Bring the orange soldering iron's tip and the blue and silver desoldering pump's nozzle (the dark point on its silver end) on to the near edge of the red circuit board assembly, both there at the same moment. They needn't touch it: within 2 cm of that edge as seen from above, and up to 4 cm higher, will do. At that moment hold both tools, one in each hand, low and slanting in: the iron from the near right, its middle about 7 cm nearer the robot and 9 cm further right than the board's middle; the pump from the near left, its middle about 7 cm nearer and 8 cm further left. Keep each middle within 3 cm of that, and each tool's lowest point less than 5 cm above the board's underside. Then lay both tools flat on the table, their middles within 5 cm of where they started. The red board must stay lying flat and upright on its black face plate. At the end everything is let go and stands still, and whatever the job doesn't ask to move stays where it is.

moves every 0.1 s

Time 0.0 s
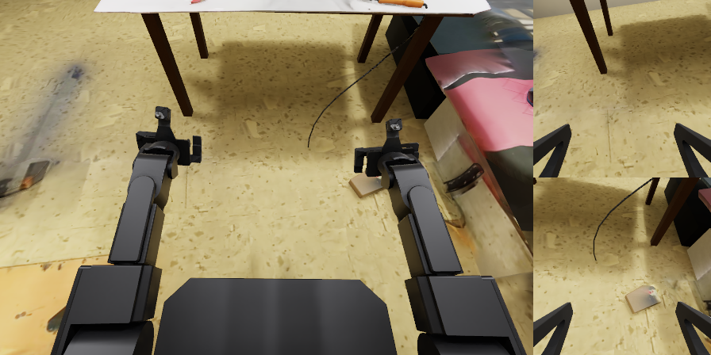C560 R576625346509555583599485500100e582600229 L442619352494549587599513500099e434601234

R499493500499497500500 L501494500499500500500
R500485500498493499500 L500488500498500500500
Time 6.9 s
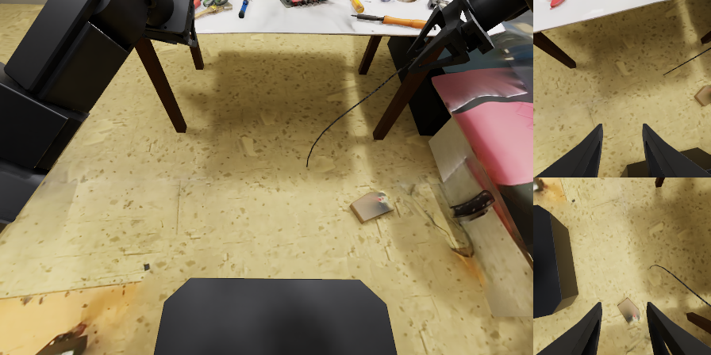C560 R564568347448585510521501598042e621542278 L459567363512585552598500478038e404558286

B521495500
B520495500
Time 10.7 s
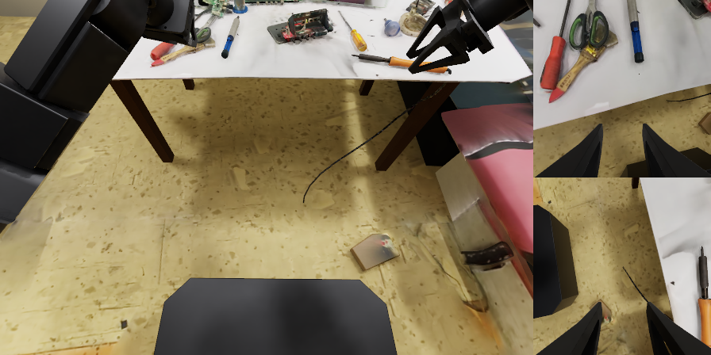C561 R565569349448585511521501598042e622544280 L460569365512585552597500477038e405559289

B520496500
B520495500
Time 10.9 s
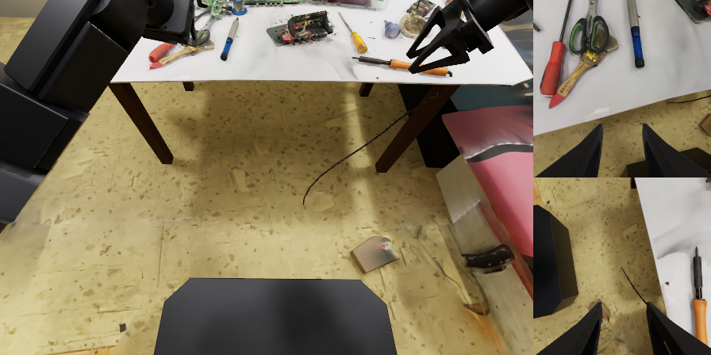C561 R566568345448585511521501598042e623542276 L461567362512585552597500477038e406558285

B520495500
B520495500
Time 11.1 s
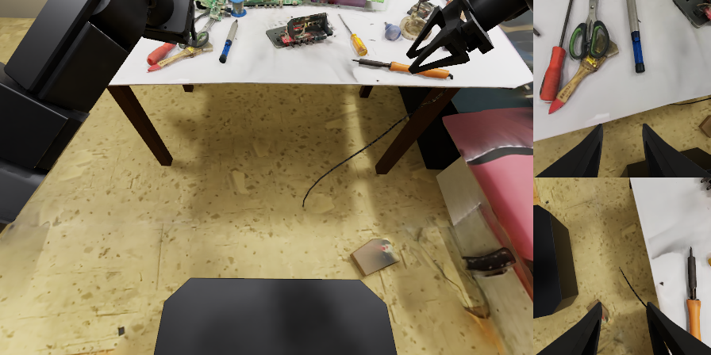C559 R565568350448585510520501598042e623543281 L460568365511585552598500478038e406558288

B520496500
B520496500
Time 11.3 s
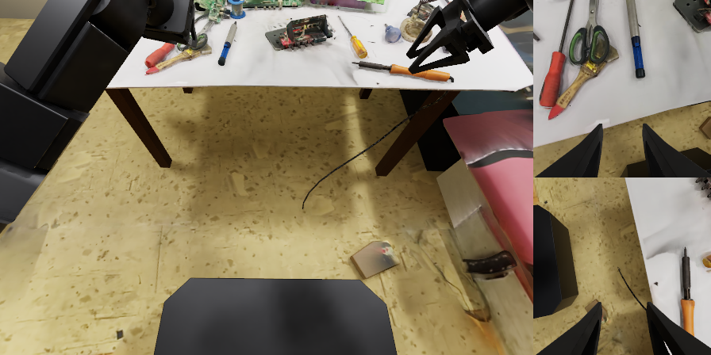C561 R565569349448585510521501598042e623544280 L460569365512585552597500478038e406559288

B520496500
B520496500
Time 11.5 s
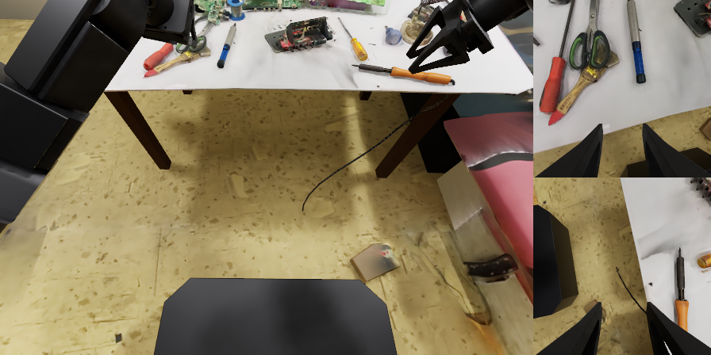C560 R560571351448585510521501598042e618546282 L455571367512585552597500478038e401561290

B520496500
B521496500
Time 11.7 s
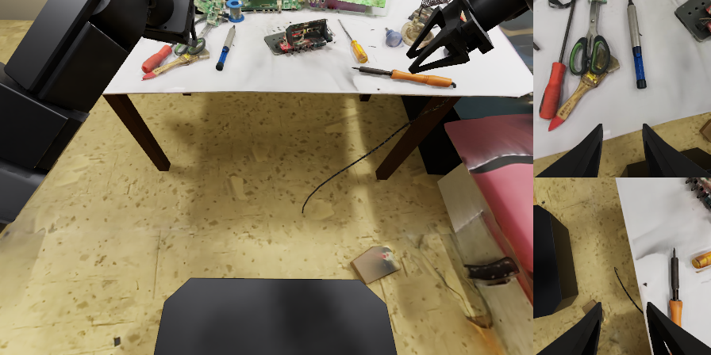C560 R565571351448585511521501598042e623546282 L460571367512585552597500477038e405562291

B521496500
B521496500
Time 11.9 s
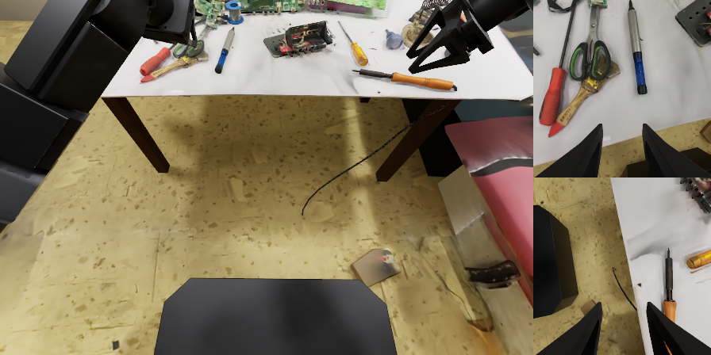C561 R568570348448585512523501597042e624544278 L463569366513585552597500476038e407560291

B520496500
B520496500
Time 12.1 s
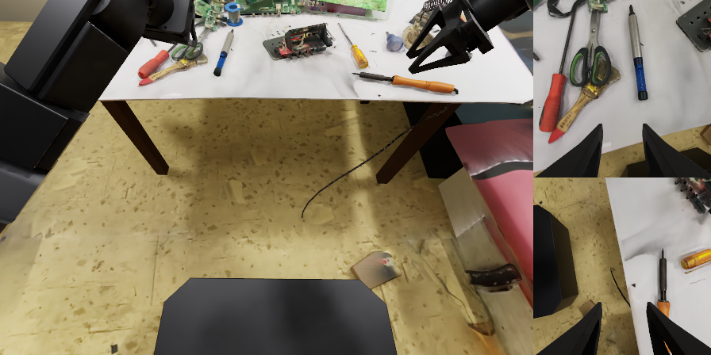C561 R566570348448585511522501598042e623545278 L461569364512585552597500477038e406560288

B520496500
B520495500
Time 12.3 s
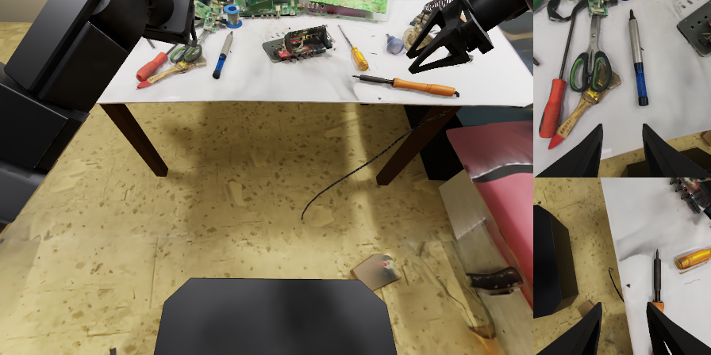C560 R565569348448585511521501598042e623544278 L460569364512585552597500477038e406559287

B520495500
B520495500
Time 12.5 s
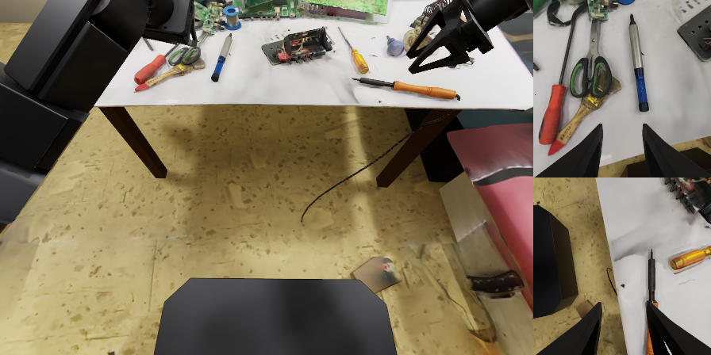C560 R566568350448585510521501598042e623542281 L461567365512585552598500478038e406558289

B515496500
B511497500
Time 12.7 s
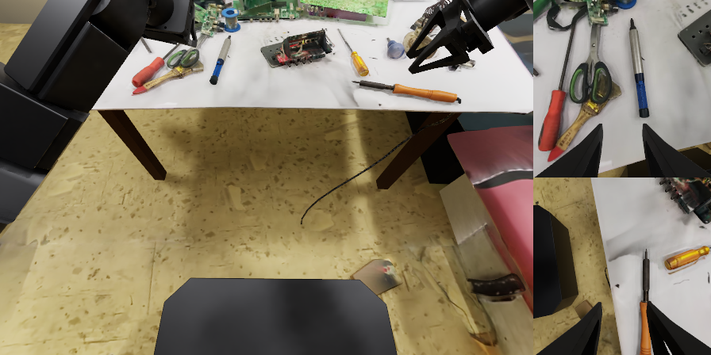C560 R568568350448585511522501598042e625542280 L463567367512585552597500477038e408558291

B506498500
hold
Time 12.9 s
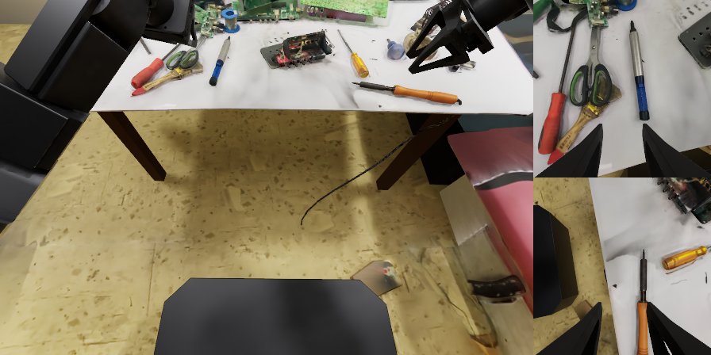C560 R566563352448585511521501598042e624538282 L461563368512585552597500477038e406554291

hold
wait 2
R511505505501502499500 L510505510500496500500
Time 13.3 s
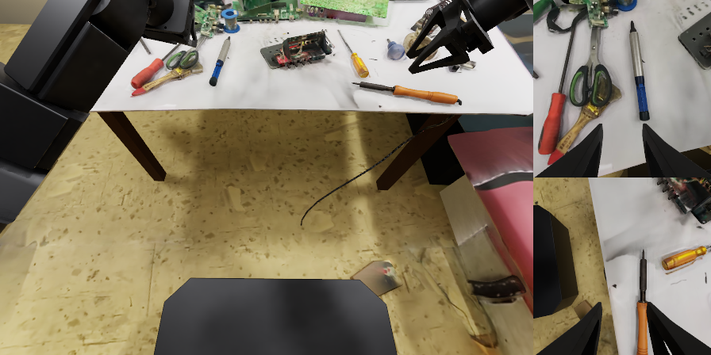C560 R567564352448585511521500598042e624538282 L461563368511585552598501479038e407554292

R522511511501504499500 L520509519500492500500
R522511511499505500500 L525510518500495499500
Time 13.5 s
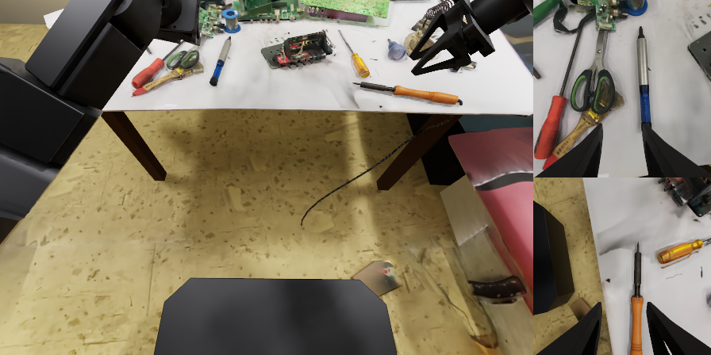C560 R570566354450585512523499597042e624538282 L464565372508584553599500485038e411554294

R519516509499504501500e505489499 L524514513500498499500e513489515
R514519506e505488500 L512518511e505486511
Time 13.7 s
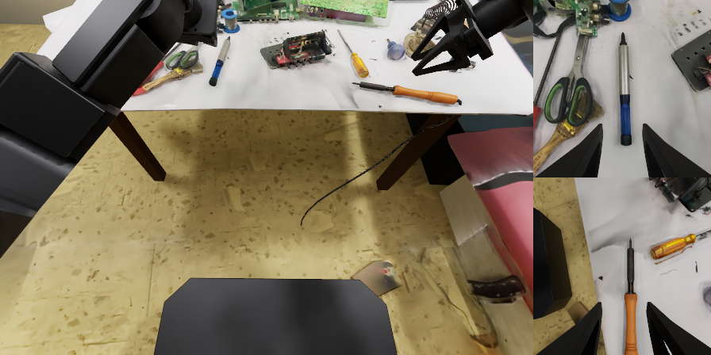C560 R573568355448584514524499597042e624537282 L471568374510584553599498485038e415553297

R518521504498502497500 L504518510499498504500
R509513504 L500513507499497502500
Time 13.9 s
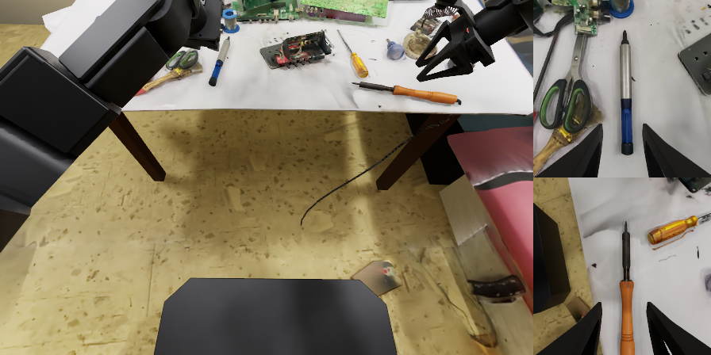C560 R576571356450585514525499597042e625535282 L470570376507584553599500486038e415551298

R502511502 L502512504
R498513501e500497501 L506512502e500495503
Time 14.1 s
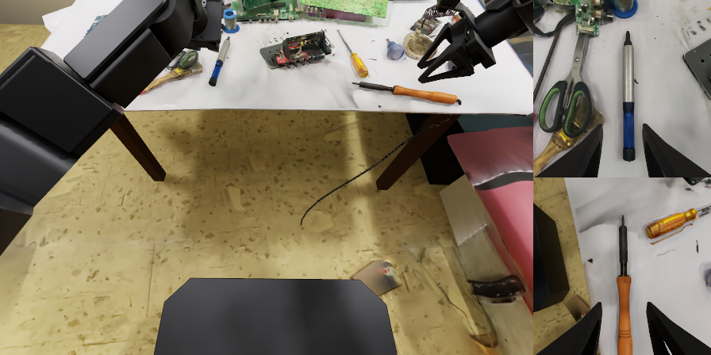C560 R577573357449585515526498597042e625535282 L470572377507584554599500488038e416551299

R496513500e500497502 L504514500e498493502
R500514498 L500511500
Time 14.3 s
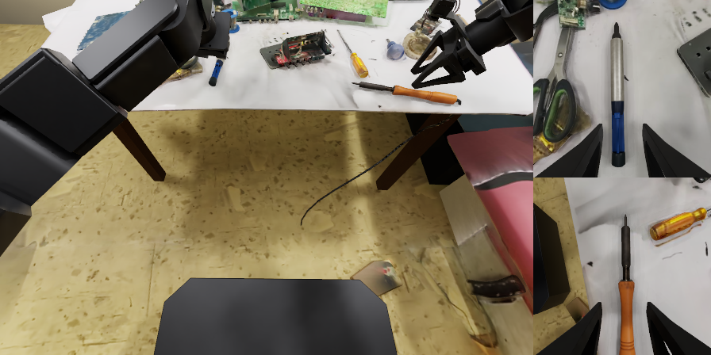C560 R576576357449585514525499597042e625535282 L473576376507585553599500486038e416550299

R503507501 L495506503
R502508500 L496507503
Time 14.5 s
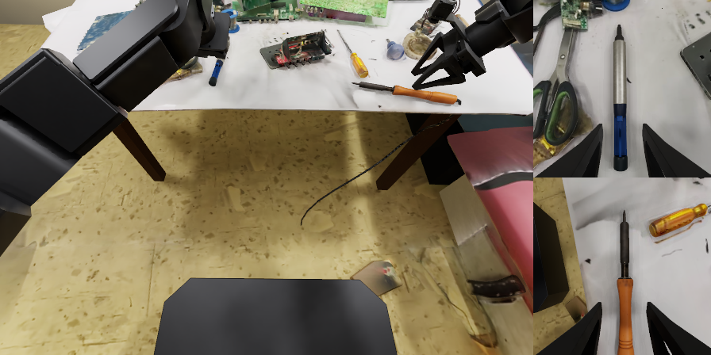C560 R577577357450586514525499597042e625535282 L472576377507584554599500487038e416550299

R500509500 L498509501e497495501
R498509500 L499511500e497494501
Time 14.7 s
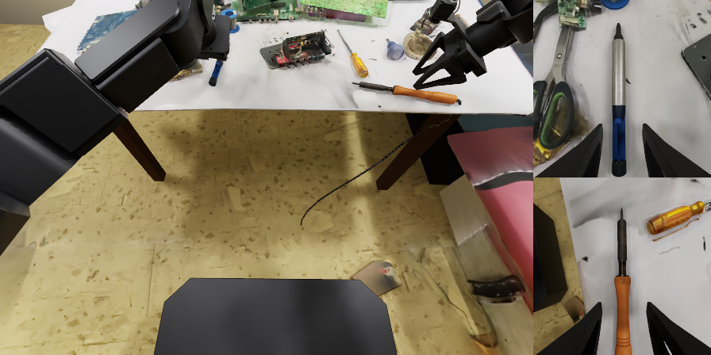C560 R578577357450586515526498597042e625535282 L473577378508584554599499487038e416550300

R497509499 L497506500
R496508498 L494499502
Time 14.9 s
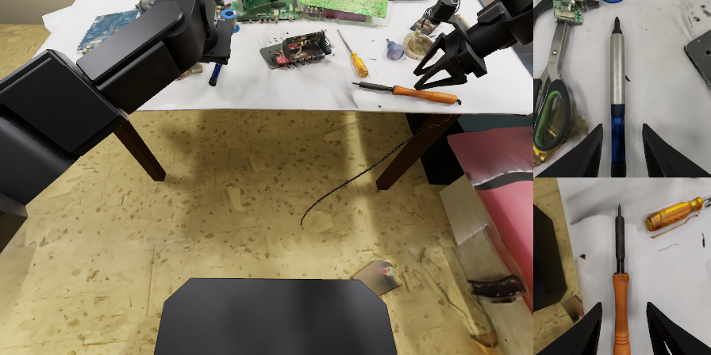C560 R579577357451586515526498596042e625535282 L473579377507585553599500487038e416549300

R494507498 L496498501
R494507498 L497499501
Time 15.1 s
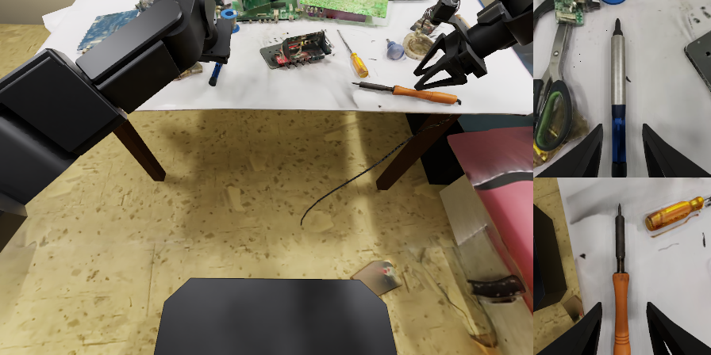C560 R579577357451586515526498596042e625535282 L473579377507584553599500487038e416549300

R494506498 L497500501
R494506498 L497500501
R494506498 L497499500
R494507498 L497499500
R494506498 L497499501
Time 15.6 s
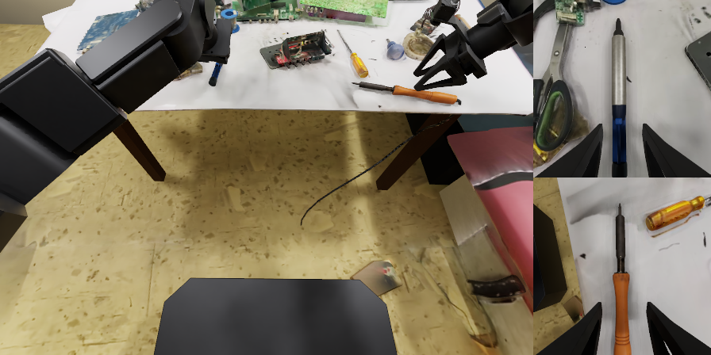C560 R579578357450586515526498596042e625535282 L473579377507584553599500487038e416549300

R494505498 L497499501
R494504499 L497499500
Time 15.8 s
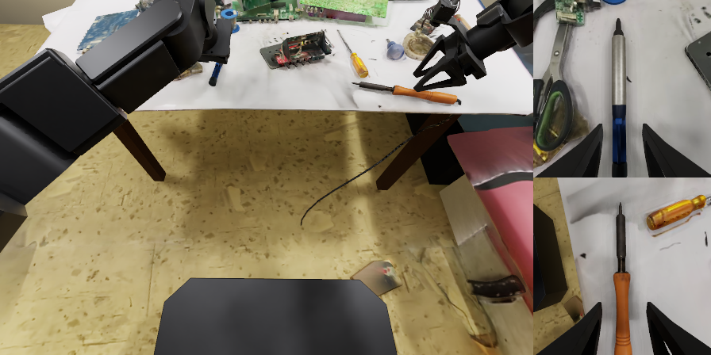C560 R579578357450586515526499596042e625535282 L473579377507584553599500487038e416549300

R494504499 L497499500
R494504499 L497499500
R494504499 L497499500
R494504499 L497499500
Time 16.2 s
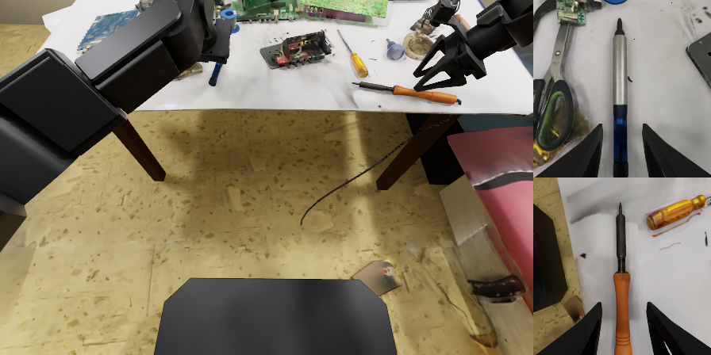C560 R579578357450586515526499596042e625535282 L472579377506584553599501487038e416549300

R494504499
R494504499
